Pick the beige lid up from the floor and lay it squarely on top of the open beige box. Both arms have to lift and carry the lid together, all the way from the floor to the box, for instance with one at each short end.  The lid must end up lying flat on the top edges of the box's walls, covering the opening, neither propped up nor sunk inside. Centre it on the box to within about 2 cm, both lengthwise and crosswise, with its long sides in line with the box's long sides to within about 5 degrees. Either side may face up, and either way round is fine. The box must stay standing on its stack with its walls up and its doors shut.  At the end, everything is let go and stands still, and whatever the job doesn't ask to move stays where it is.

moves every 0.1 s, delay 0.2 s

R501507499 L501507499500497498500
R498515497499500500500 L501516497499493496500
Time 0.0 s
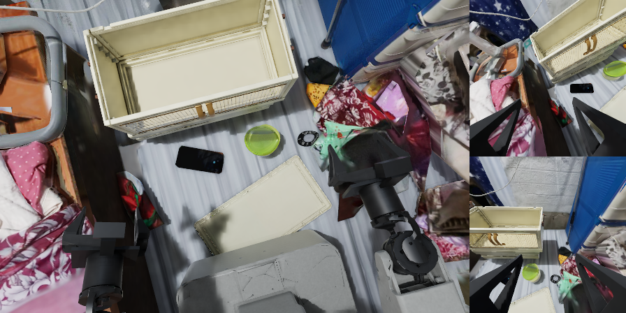C587 R556638266477538590597498525089e591624112 L437638233481562576592539492089e471628088

R499525496497499500494 L503526495499489493495
R500533494496499500495 L505534493498486490495e562499510
R501537493494499500493 L507540490497485489492e568496511
R502538491493498499500 L508542489498483488495e566493513
R502538491493498499494e511499501 L510546487497481487493e561491513
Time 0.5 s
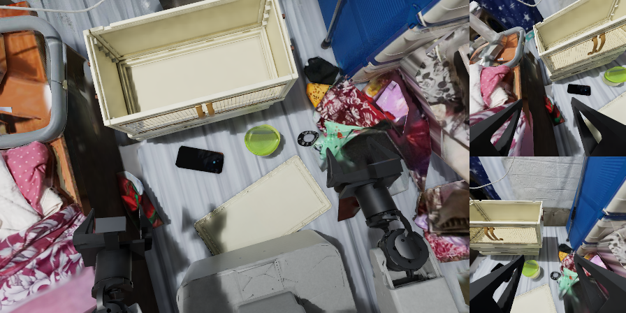C587 R557650264477544587597499526081e593624111 L438648232474565571596528510081e489627092

R503539491493498499500 L512549486497481486500e554490513
R502526494495498499500 L511535490497488491500e530493506
R499511497e502500501 L507517494498496496500e503498497
R496501499500499501495e499500500 L498503497e484502491
R498514496496498500500 L498515493498495498500
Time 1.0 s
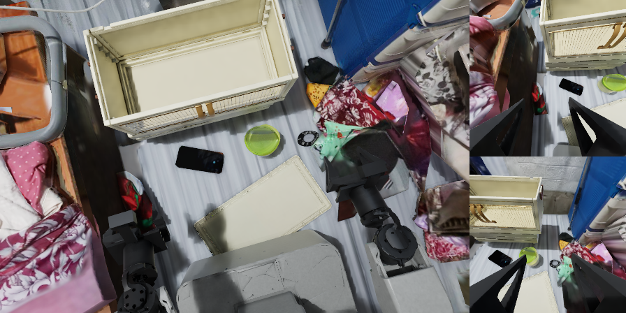C587 R560663261477552583596498528076e596623111 L443663228471572563595513528076e505625096

R498514496496499500500e502500502 L499516493498495498500e500499498
R498509497e501500501 L505511496499498497500e494500495
R499517495496499499500 L507519494498496495500
R500520495496498499500 L500521491497493496500
R500513497e502500502 L502516493498495497491e497500496
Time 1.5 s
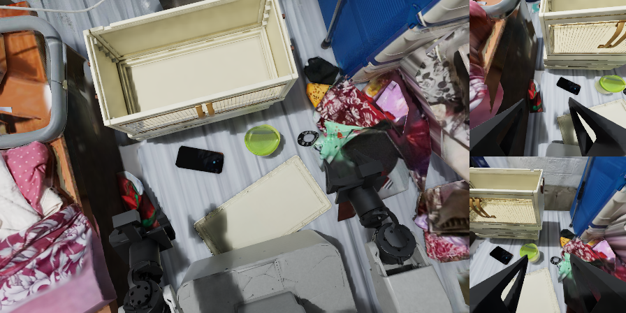C587 R560666260476555580596499529071e597623112 L442666227470573561593510534076e504625095

R500519494495498499500 L511519495498495495491e496500495
R498515495496498500500e502501503 L501516493498497498495e490501494
R501523493494498499500 L498526486496493496500
R500516496495498499500e504501504 L504519492497496496500e498500498
R500516496495498499500 L507519493497496496500e497500498
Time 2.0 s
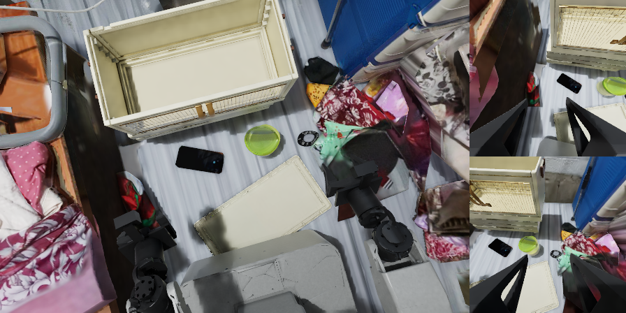C587 R562675257475561575595499532071e599623112 L443674224469577555590505544066e505625095

R498508498498499500492e502501503 L503511496e489502494
R500518495493498498492 L500519491496495497500
R502531491487497496495 L504531487493493494500
R502526493489497496500 L508528489494494493500e498501502
R502523494489497496500 L511526492494498494492e487504499
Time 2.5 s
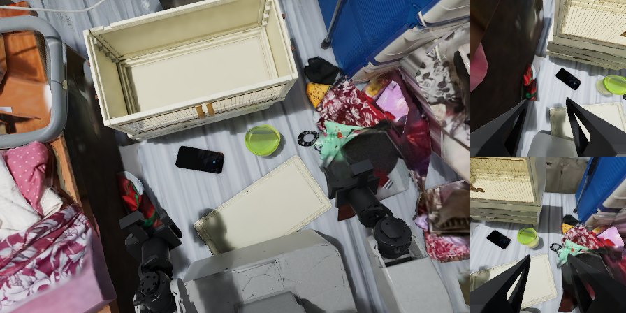C587 R564684254477572565594499535062e601624115 L445684219470583547585502552066e504625095

R502528491485496495500 L505528490492501495492
R503534490483496493493 L499535485489499496492
R506534492483496493493 L507537486489499494500e486506505
R505533492485496493492 L511535488490499494493e474507500
R505533492487496493500 L509535488491501495495
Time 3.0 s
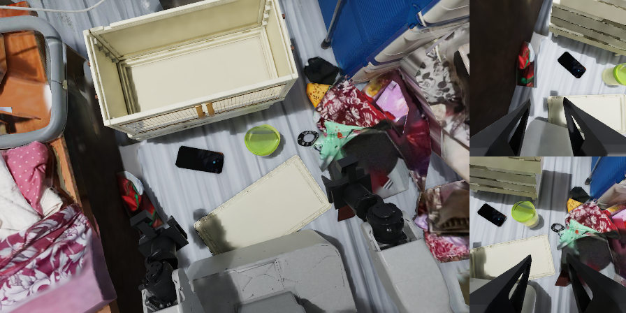C587 R567699249482589542592500540055e605626124 L450699214479592533583499556055e502626098

R504527494490496495500 L497529487492501498500
R504528492493496497500e511501517 L498530486493500498500e474505498
R506531492495496497500 L503532487494501498500
R507536490494496497500 L504535486494500498500
R503525493496498498500 L504525490496500498500
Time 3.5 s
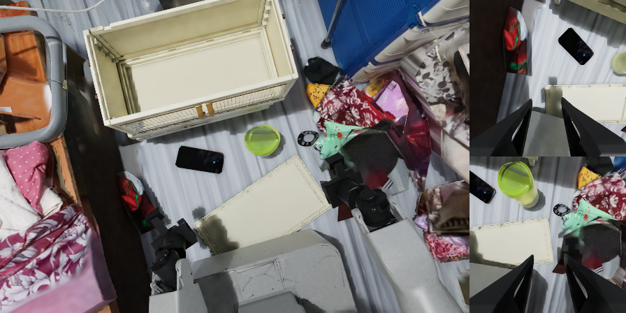C587 R570713245488596526589499546051e609627133 L455714209487597521583499555050e492629098

R502524494497498499500 L504525491497499498500e477503499
R501529493498496499500 L505530491496499498500e472504500
R504536491497496498500 L500536486495501499500
R504525493497498499500 L490526486496500501500
R503524494498498499500 L498525489496500499500
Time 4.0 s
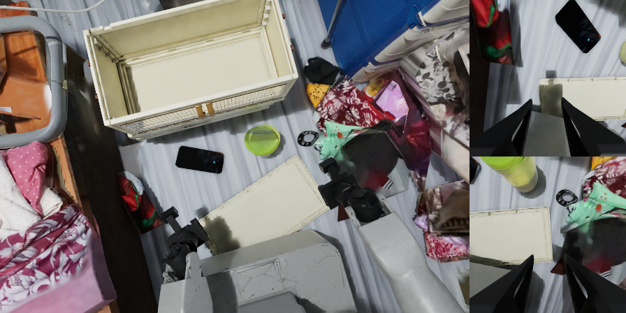C587 R573729239490598518586499551051e610627139 L461729203492599514583499556050e485630100

R503530493498497499500 L503531491496500498500e480504508
R503536492498497499500e498503517 L504536491496499498500e476504511
R502525493498498499500 L496525491497500500500
R503524496498498499500 L490525490497499501500
R501527497 L497528492
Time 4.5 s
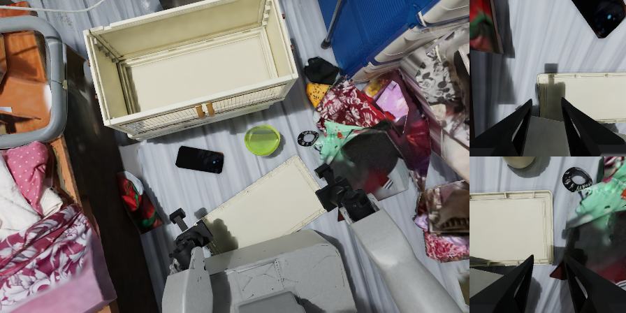C587 R574742235491599514584500554051e609628143 L465742200496600508583498556050e480632103

R502528499 L499530493498500500500e486503513
R500524496499499499500 L500525493e486502511
R498516496 L494516494498500500500
R495513496 L491513496
R496512498 L493512497
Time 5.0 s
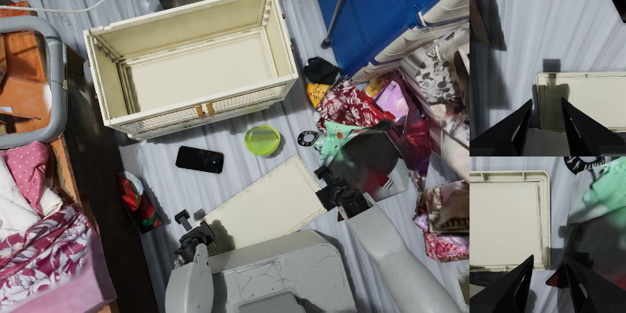C587 R578753234493599513584499555051e607629148 L467753197498600506583499556050e476633108

R496511500 L495512497
R497510498 L496510496
R496510498 L497510496
R496509498 L496509497e490501505
R496509498 L496509497e490501505
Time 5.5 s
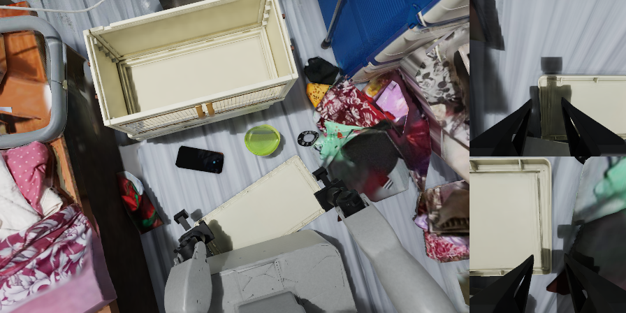C587 R578757234493599513584499555051e605630150 L466758197498600505582499557050e475633111

R496508498 L493508497
R496505499 L491505497
R495502500 L493503497
R495501500 L494501498
R495502499 L494501498
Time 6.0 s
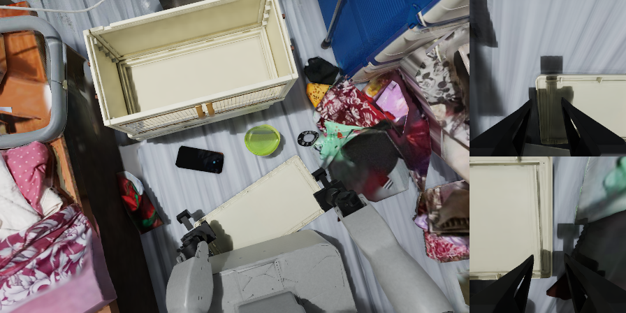C587 R578760233493599513584499555051e603631151 L467760196498600505582499557050e473633112

R497502499 L494502498
R498501499 L494502498
L495501498
L496500499
hold
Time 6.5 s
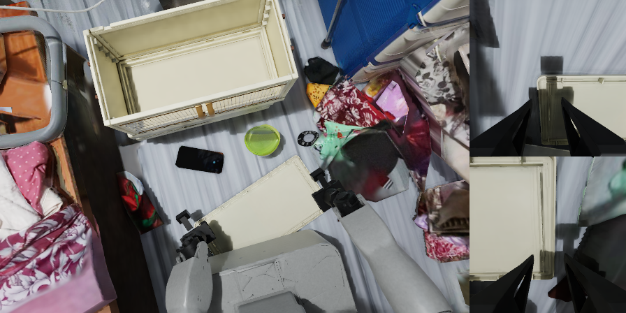C587 R577760233492599513583499555051e603631152 L466760196497600505582499557050e473633113

hold
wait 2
R500503500499499500500 L499503500496500498500
R500506501 L499506499493500496500
R500505501 L500505502495499496500
R500505502 L500503505496499496500
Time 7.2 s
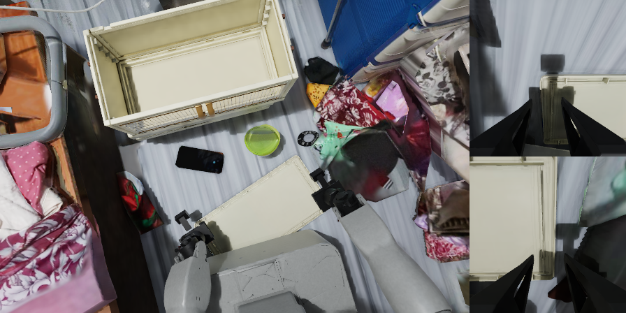C587 R577761233492599512583500556051e603631153 L465762194499600500583501556050e472634115

R500506500499500499500 L503505501493500495500
R500505500 L504505500494500496500
R498505501 L503504503496499496500e492500516
R499507501499499500500 L504506502495499496500e490500517
R499506499 L500505501496500497500
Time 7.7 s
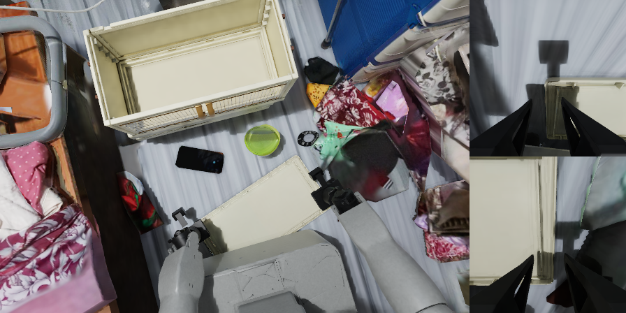C587 R577764234493599511583499556051e601631156 L465764195507599491582499557050e470634123

R499505500 L494504501
R499506500 L497506500
R499505500 L501506499
R499505499 L502504499
R499505499 L503504501
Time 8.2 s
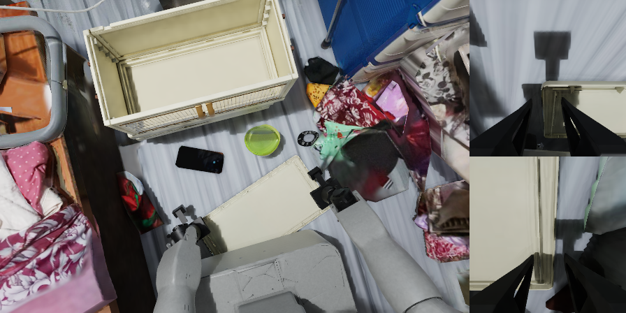C587 R578767234493599511582499557051e599632158 L464767195508599488582500558050e468634127

R499505499 L502504501e493499506
R499504500 L501504501e492499506
R499503500 L499503502
R499503500 L495503501
R499503499 L498503500
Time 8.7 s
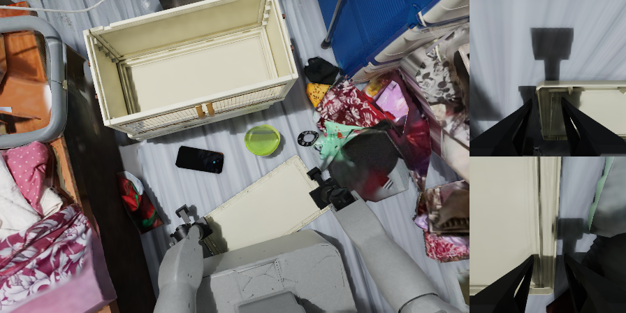C587 R578769234493599511582499557051e597632160 L465769195508599488582500557050e466634129

R499504499 L501503500
R500500500 L500500500
L500500500
hold
hold
